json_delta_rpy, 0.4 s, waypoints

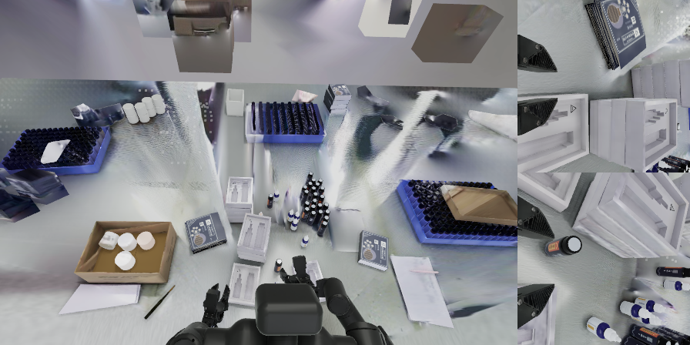R 346 -82 147, 63 21 -75, 30 -95 -1, 54. L 251 214 126, 81 -6 -58, -8 -100 0, 33. Camera -62 73 1296, 64 2 -77, 7 -100 3

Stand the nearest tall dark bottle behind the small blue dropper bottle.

{"right": {"position": {"x": -2.0, "y": -21.5, "z": 10.3}, "rotation": {"roll": -0.6, "pitch": -0.3, "yaw": -0.5}}, "left": {"position": {"x": 0.0, "y": 0.0, "z": -0.1}, "rotation": {"roll": 0.0, "pitch": 0.1, "yaw": 0.0}}}
